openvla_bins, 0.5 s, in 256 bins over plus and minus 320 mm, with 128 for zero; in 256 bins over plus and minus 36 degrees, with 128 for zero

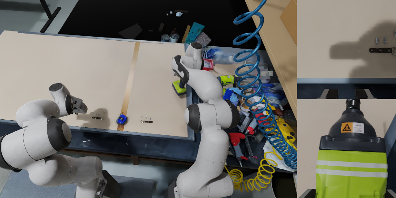R 251 -182 1221, -9 44 89, 92 -31 25, 60. L -495 92 1127, -2 55 83, 100 9 -4, 19. Camera 1154, 2 -55 -83

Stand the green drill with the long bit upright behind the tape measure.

105 130 126 128 127 127 64 128 128 128 128 128 128 63
